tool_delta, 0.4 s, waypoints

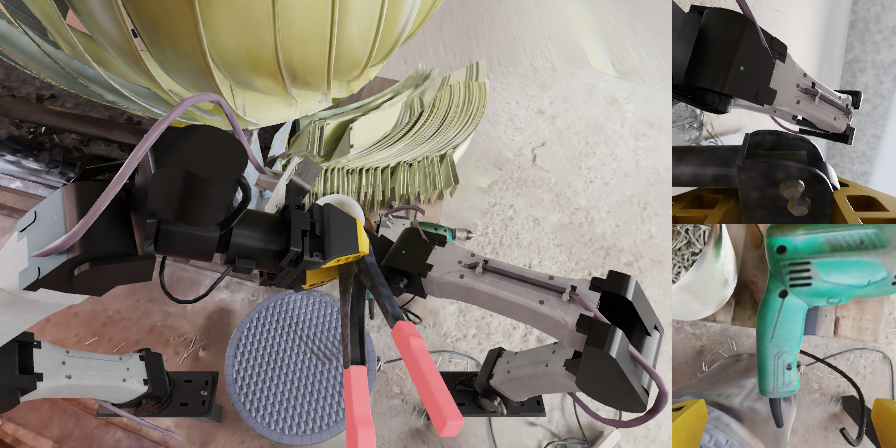R 108 710 308, 8 89 45, 99 -2 -13, 85. L 25 390 183, 91 41 3, 41 -91 4, 34. Camera 835, 2 87 50, 100 -2 0

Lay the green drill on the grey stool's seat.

R499493496498514505499 L483563441473497501466
